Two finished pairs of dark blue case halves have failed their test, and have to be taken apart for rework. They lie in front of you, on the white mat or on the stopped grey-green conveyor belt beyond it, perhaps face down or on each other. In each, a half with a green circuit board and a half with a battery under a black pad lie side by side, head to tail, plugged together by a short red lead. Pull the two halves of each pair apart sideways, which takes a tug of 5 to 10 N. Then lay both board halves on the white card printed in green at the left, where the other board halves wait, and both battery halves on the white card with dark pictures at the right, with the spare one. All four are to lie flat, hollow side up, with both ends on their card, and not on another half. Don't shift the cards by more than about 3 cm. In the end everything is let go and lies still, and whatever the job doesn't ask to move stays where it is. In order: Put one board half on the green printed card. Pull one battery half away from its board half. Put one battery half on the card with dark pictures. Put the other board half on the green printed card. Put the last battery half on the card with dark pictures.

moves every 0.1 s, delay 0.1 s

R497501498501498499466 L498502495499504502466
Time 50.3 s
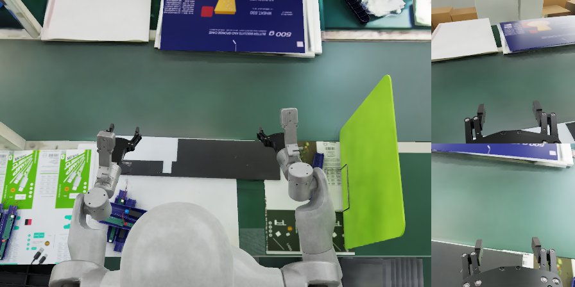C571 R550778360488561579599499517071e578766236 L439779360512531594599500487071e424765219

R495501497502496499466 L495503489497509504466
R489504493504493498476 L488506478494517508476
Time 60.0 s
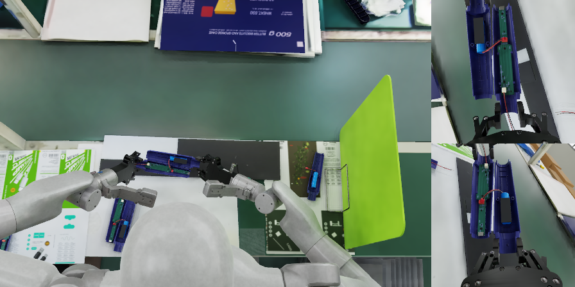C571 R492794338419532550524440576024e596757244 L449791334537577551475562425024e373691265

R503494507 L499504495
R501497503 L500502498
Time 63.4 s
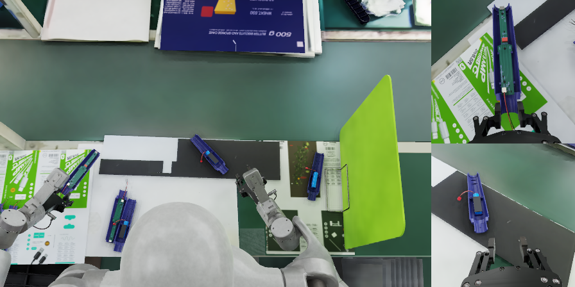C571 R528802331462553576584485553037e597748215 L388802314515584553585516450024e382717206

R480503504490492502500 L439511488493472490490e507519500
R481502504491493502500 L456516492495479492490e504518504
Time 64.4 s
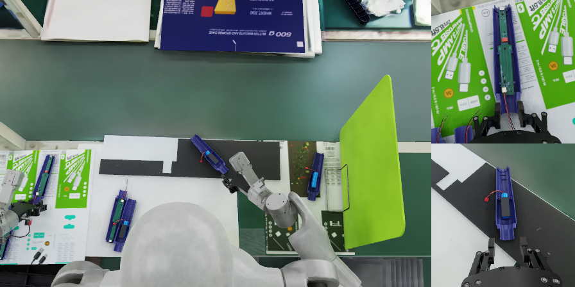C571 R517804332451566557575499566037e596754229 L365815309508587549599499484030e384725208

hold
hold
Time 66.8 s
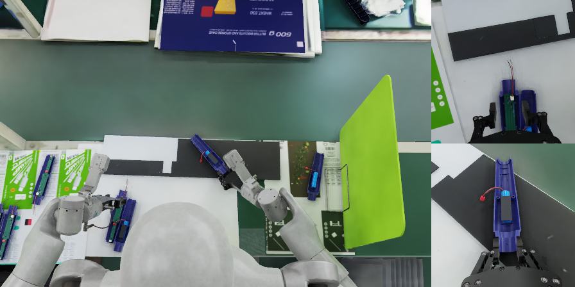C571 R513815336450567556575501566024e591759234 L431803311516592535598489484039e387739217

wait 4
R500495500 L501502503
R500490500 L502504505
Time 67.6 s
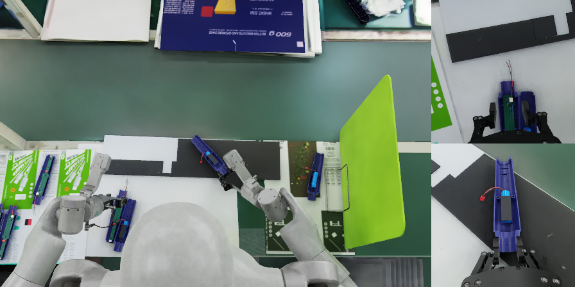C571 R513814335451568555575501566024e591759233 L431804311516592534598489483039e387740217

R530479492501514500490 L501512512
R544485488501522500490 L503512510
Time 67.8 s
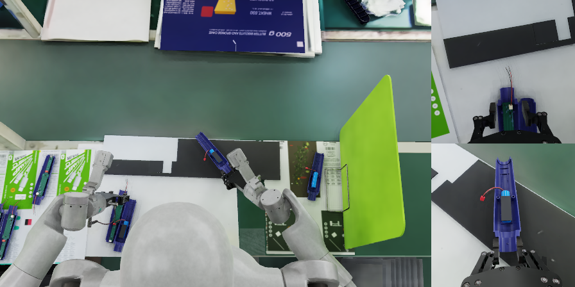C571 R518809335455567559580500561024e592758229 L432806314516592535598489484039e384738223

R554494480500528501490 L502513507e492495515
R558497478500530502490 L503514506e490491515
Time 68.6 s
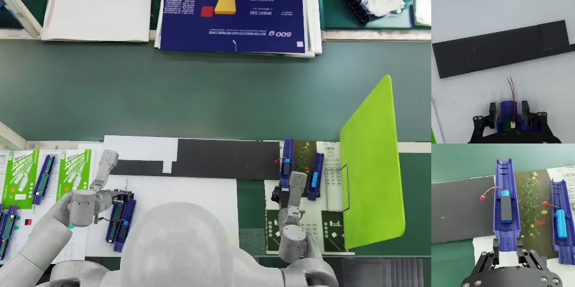C571 R564807322511566575599499486024e573748195 L434815317516592535598489484039e381737230

R513519496500507500490 L500502501500500500492
R504518499 L499501501500500500492
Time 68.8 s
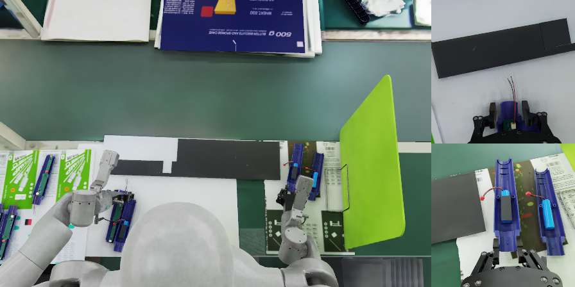C571 R568811320517566573598500478024e570749194 L434815317516592534598489484038e381736230

R500511502 L499500501500500500463
R499506502 L499500501500500500467
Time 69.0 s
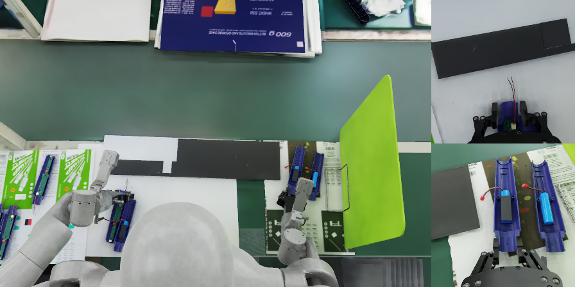C571 R569815319518566573597499477024e569749194 L434815317516592534598489484028e381736230

R499501503501500501516 L499500501500500500477
R499499503501500501516 L500500501500500500477e496495504
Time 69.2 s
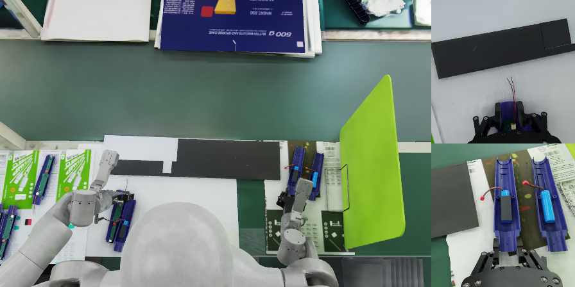C571 R569816319518566573597499477024e569749195 L434815317516592534598489484024e381736230

R500499502501500500514 L500500500500500500477e496495504
hold
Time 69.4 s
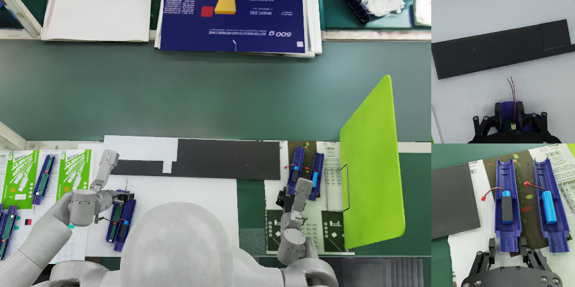C571 R569816320517566573597500477037e569750195 L434815318517592534598489484024e380735231

hold
hold
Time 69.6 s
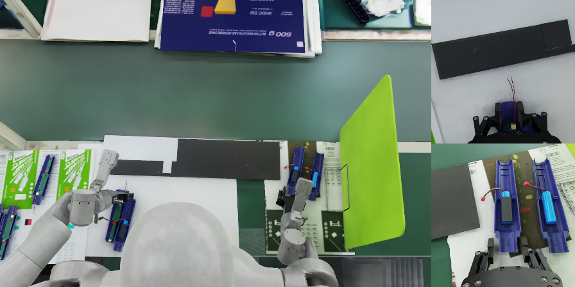C571 R569816320517566573597500477038e569750195 L433815318516592535598489484024e380735231

hold
R500494501 L500497500
R500489501 L500492500
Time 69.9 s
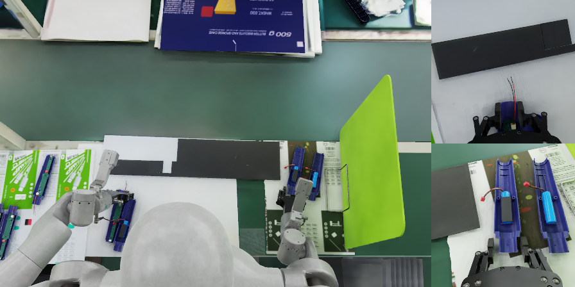C571 R569815320517566573597500477039e569750195 L433815317516592534598489484024e380735231

R497480500501499500500 L501483502501499500490
R495474500502498499500 L503477503501498499490
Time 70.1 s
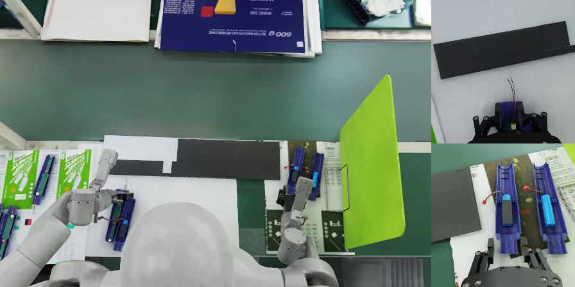C571 R568813320517566574597500477039e569749194 L434813318516592535598488484024e379734231

R480474501505491497500 L511474513504493497490
R466477502507485495500 L517474522506487496490
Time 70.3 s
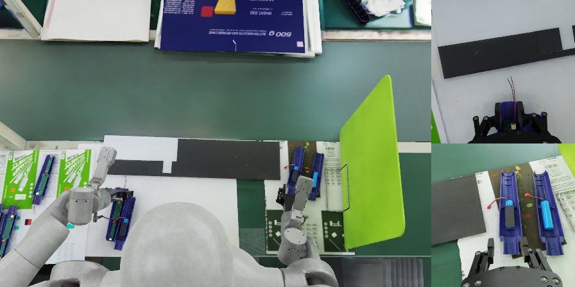C571 R567807321516563576598499480039e571748193 L434809319516592536598488487024e380735231

R450483500509478494500 L528473532509481493490
R442486501512474492500 L534474537510477492490
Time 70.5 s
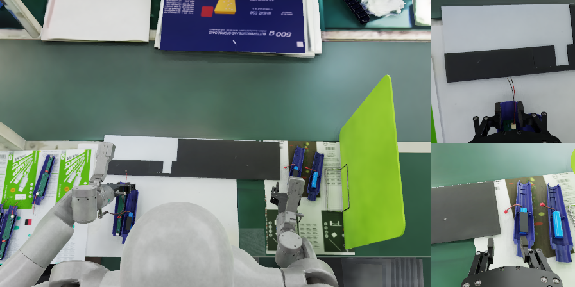C571 R559803321509558581600496492039e575745193 L437804324514590542599486498024e383740232

R438490500512473492500 L538475539511476490490
R438492500511473492500 L540476540513476490490
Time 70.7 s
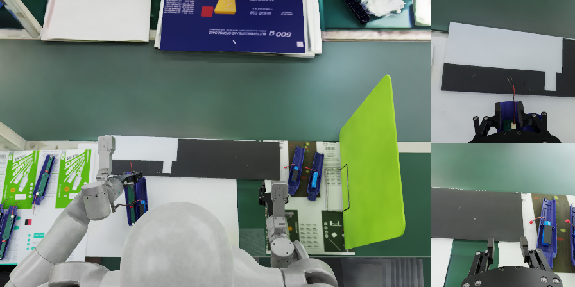C571 R547800322497550586599490510039e580744194 L443799331510586550597481514024e391750234

R439489503512473491500 L538478540514476490490
R439488503513473491500 L540480539514476490490
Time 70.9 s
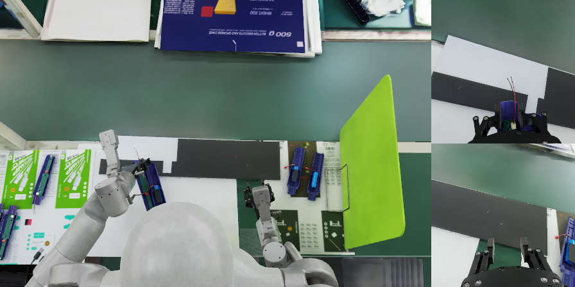C571 R534798322483544588595482527039e585744198 L450794339504580560592473529024e402759237

R442488504513475492500 L537482537514477491490
R446489504512476493500 L537483535514478491490
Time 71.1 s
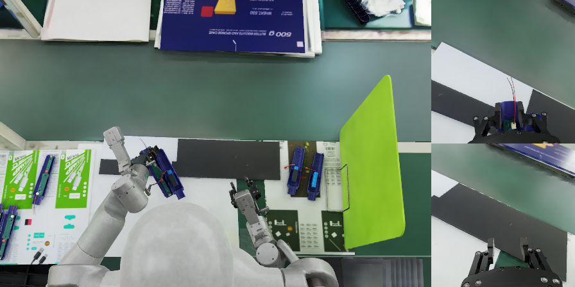C571 R522795322469537588587473542039e589746203 L456791347497573569583464542024e413765241

R461491504509482495500 L527489525509484493490e556515509
R475493503506489496500 L521493516506490495490e545509504
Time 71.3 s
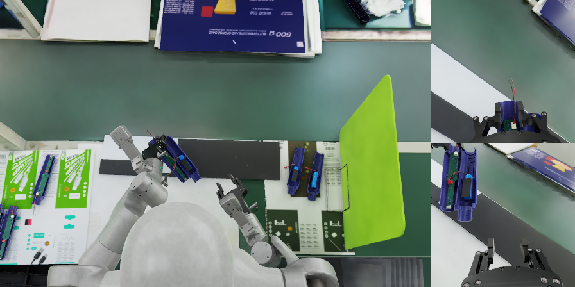C571 R512794323457532584578466553039e591749208 L462787354490566574574455550024e424769244

R487496502503495498500 L510498507502495497490
R495499501 L505500502
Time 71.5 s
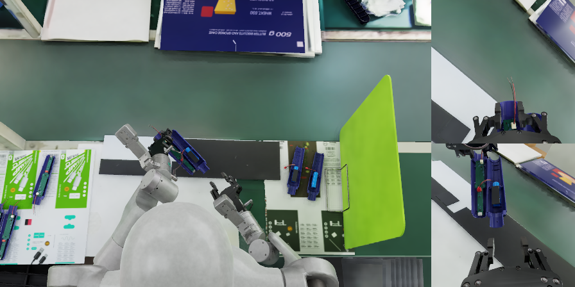C571 R508792323453530583574462556039e592750211 L465786357488564576570452553024e432771245

hold
hold
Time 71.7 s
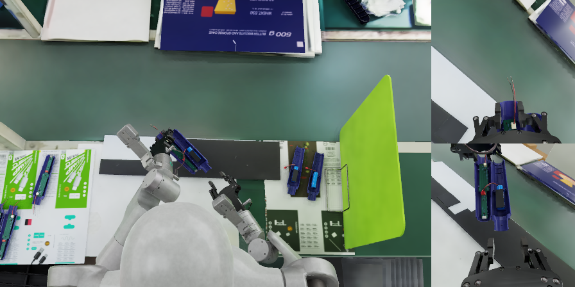C571 R508792324452530583573462556039e592751212 L466786357488564575569451553024e433771245

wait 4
R496502504
R493505508
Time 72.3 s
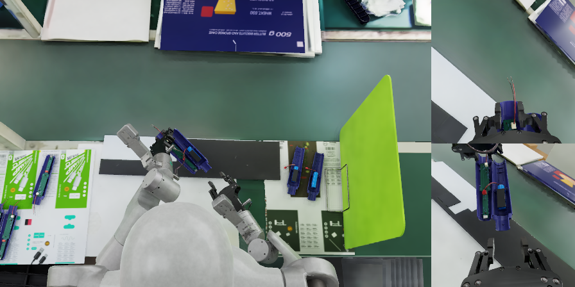C571 R507793324452530582573462557039e591751212 L466786357488564575569451553024e433771245

R488507515
R484509519501500499500
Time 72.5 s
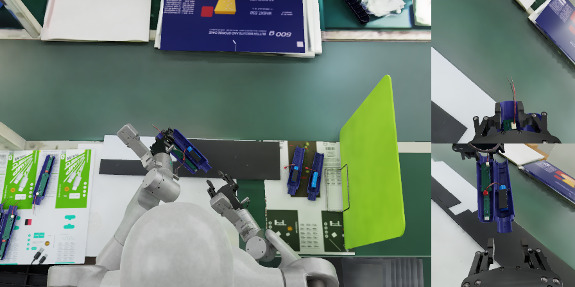C571 R505794326452531582573462557039e589753213 L466786357488564575569451553024e433771245

R485508520
R488507518
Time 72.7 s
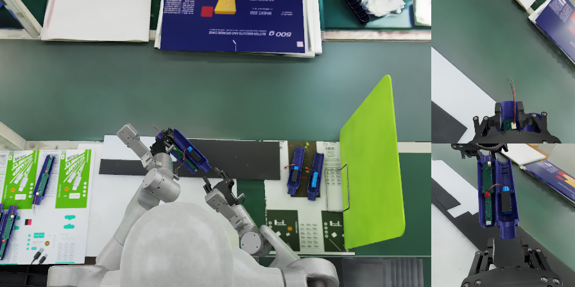C571 R502796329452531582572461557039e586756216 L466786357488564575569451553024e433771245

R493505514
R496503510
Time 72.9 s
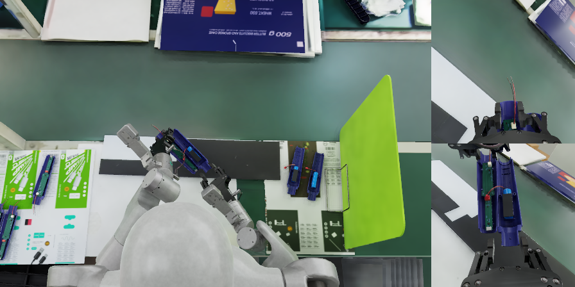C571 R500797332452530582572461557039e584759219 L466786357488564575569451553024e433771245

R498502505500500500492
R499501502500500500492
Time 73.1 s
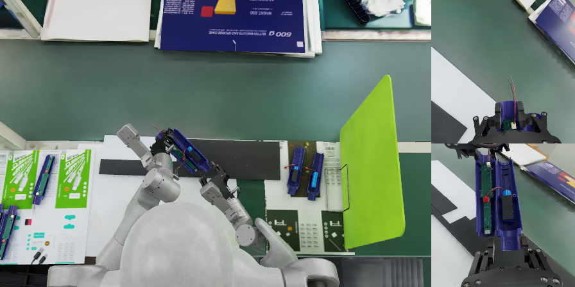C571 R500798334452530582572460557038e583760220 L466786357488564575569451553024e433771245

R500500500500500500495
hold
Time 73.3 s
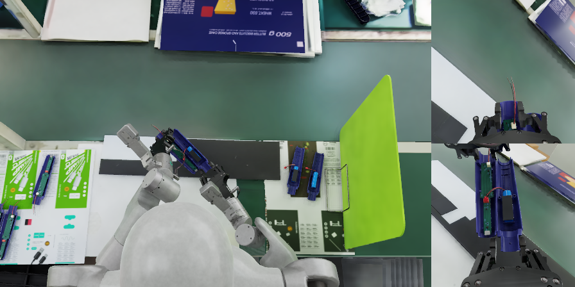C571 R499798334452530582572460557032e583760220 L466786357488564575569451553024e433771245

hold
hold
R500500500500500500469
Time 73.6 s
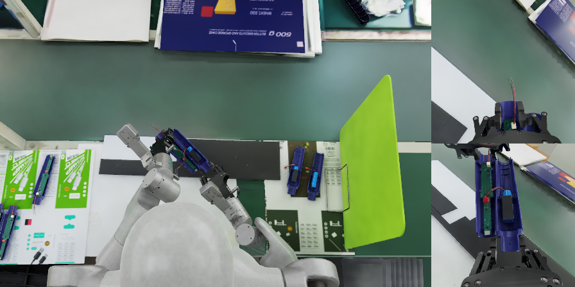C571 R499798334452530582572460557032e583760220 L466786357488564575569451553024e433771245

R500500500500500500469
R499500500500500500477
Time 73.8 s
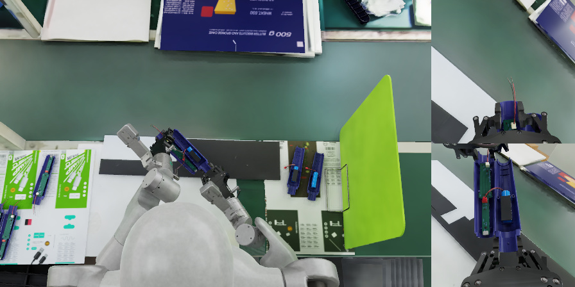C571 R500798334452530583572460556024e583760220 L466786357488565575570452553024e433771245

R499500500500500500477
R499500500500500500477
hold
R502499501 L498501499
R503498503 L497502497
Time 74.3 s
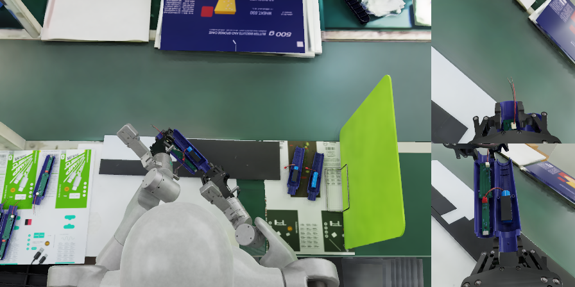C571 R500798334452530583572460556024e583760220 L466786357488565575569451553024e433771245

R507496505 L493504494
R511494509 L490506492e500500483
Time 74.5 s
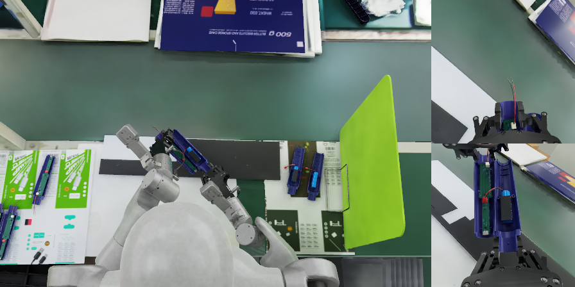C571 R499798334451530582572461557024e583760220 L466786357488564576569451553024e433771244

R512494510 L489507492e503500482
R513493511 L489507492
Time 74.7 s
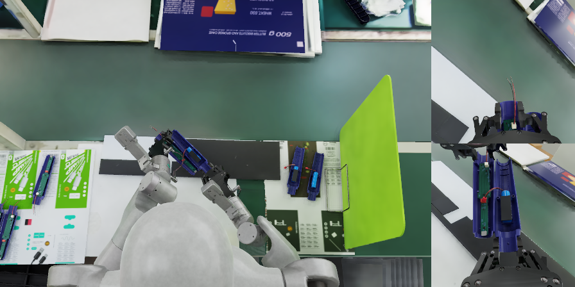C571 R501798335451531581572461558024e584760221 L464787355489564576569450552024e432771242

R506496505 L496503495
R504498503 L498501498
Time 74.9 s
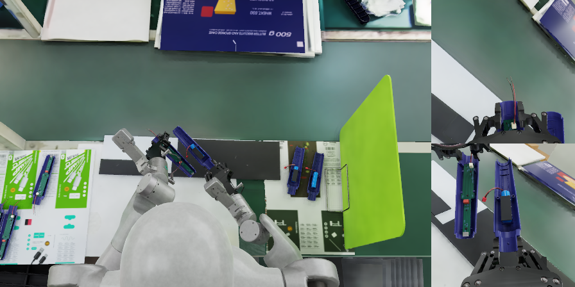C571 R502797336452530582572461557024e585760221 L463788354488564576569451553024e433771240

R503499503 L497501499
R503499503 L498501499
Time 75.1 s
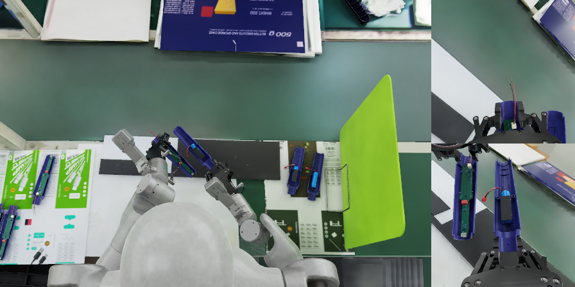C571 R502796337452530582572461557024e585759221 L463788354488564576569450553024e433771239

R503498502 L498501499
R502499502 L498501499
R501499501
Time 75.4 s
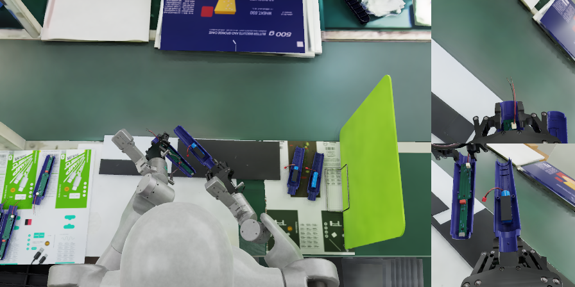C571 R503796337452530582572460557024e585759221 L463788354488564576569451553024e433771239

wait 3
R507501495498501501490 L492501499499502501490
R513502490497503501490 L485502499498504502490
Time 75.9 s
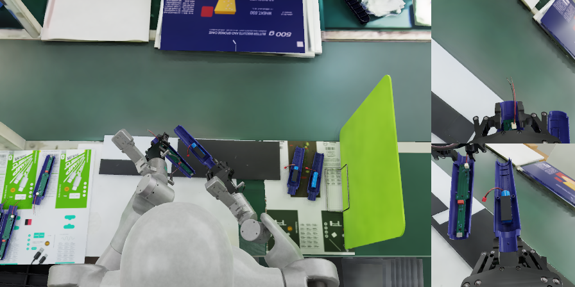C571 R503796337452530582573461557024e585759221 L462788354488565575570451553024e432771239

R526506476494507502490 L468505496495510504490
R536509466491510504490 L456509492493515505490e466491485
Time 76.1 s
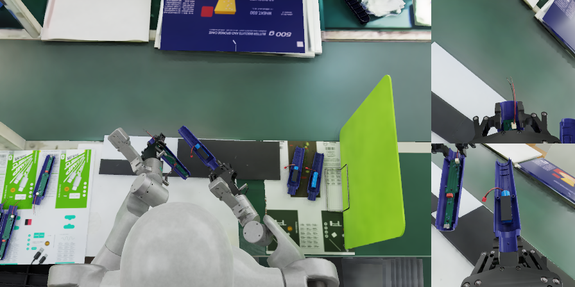C571 R507796335455531583575463555024e586757218 L458789353491567574573454550024e428770238

R543511458488511504490 L442510489492516507490e458486483
R546511455488512504490 L440513486490517507490
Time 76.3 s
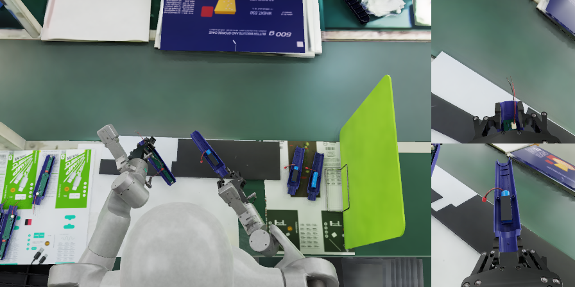C571 R515797328460535585580469551024e589752211 L449791351498570571581459543024e420768235

R546511453488512505490 L437511487490518508490
R546512452487512505490 L437512487490519508490
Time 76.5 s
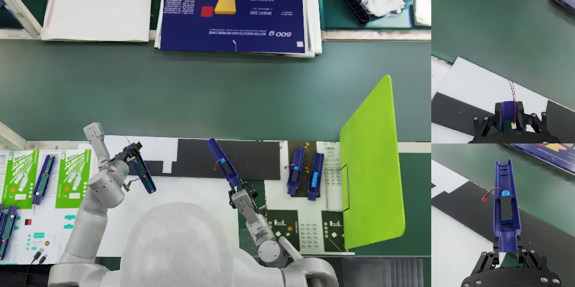C571 R525799320466540585586476545024e592744204 L438794348504575566588466534024e410763233

R546511453487513504490 L437514487490518508490
R545510454487513504490 L437514486489517508490
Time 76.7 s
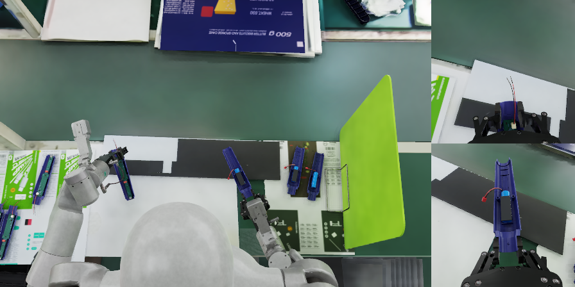C571 R534801312473546584591483539024e595735197 L427796346509580560594473522024e399756232

R544510454487512505490 L439514486489518507490
R545510455488512505490 L439513486490518507490e449435510
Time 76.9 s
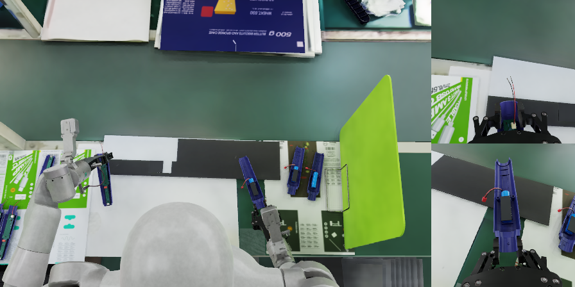C571 R543802304479552583595489531024e596725192 L416799343513584552597478511024e389747232

R541512457488511504490 L442515487490516508490e455432515
R537514460489510504490 L445517487490515508490
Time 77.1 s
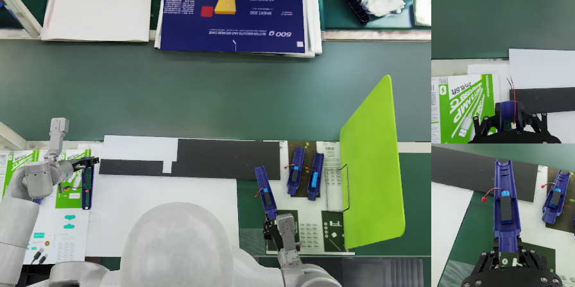C571 R552804296484558580597495523024e597716189 L405802340516588544598483499024e380735235

R526518472493507503490 L463520492494510505490
R517523481495504501490 L475522496497505503490
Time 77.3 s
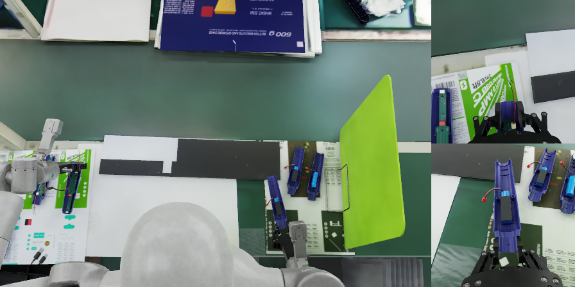C571 R559806289487562577599499517024e597710187 L395806338516592537599487490024e375726238

R507521491497502500490 L492521498498502501490
R501518497 L496516501e500501507
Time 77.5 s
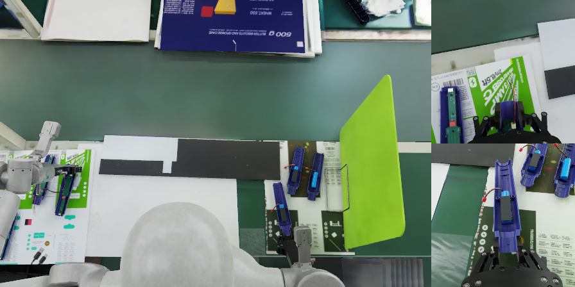C571 R562811286489565576599500515024e596710187 L391810337515593534599489487024e374724240

R499512500 L502510502e500500505
R499507500 L499506501
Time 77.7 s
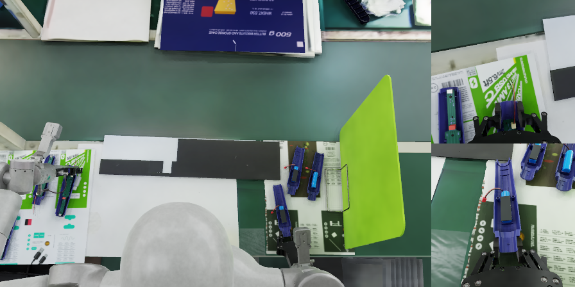C571 R562814286489565575599500514024e596712187 L391813337515593534599489487024e374725241

R499502500501500501516 L499501502501500500516
R499501499500500501516 L500500502501500499516
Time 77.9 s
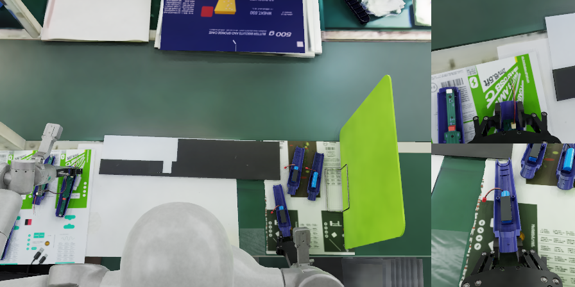C571 R562815286489565575599500514024e595713187 L391814337514593534599489487024e374725241

R499501499500500500514 L500500501500500499514
hold
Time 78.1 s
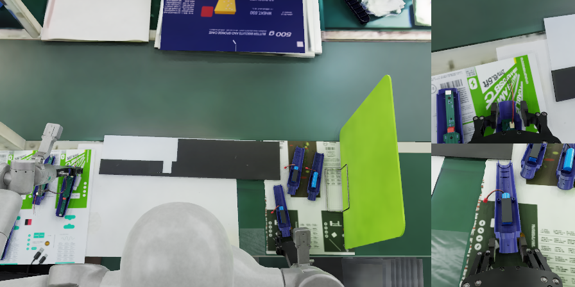C571 R562815286489564576599500514036e595713187 L391814337515593534598489487036e374725241

hold
hold
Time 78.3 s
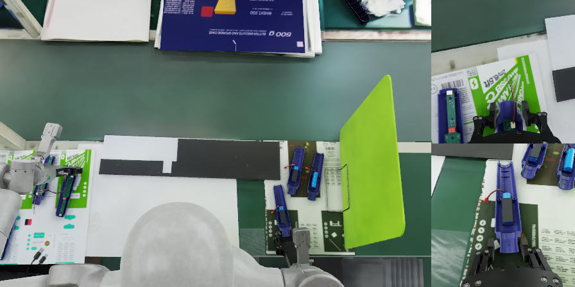C571 R562815286489564576599500514038e595713187 L391814337515593534598489487038e374725241

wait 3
R500494500 L501494500
R500489500 L501489500
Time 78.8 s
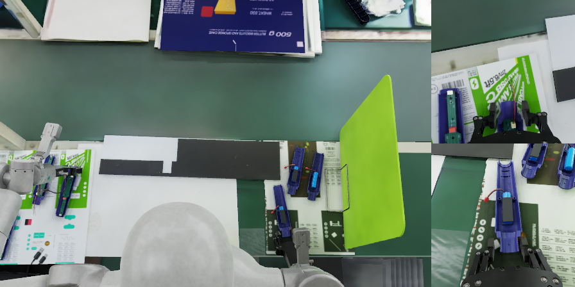C571 R562815286489564576599500514038e595713187 L391814337515593534599488487038e374724241

R500478500 L500478500
R501470499 L499470499
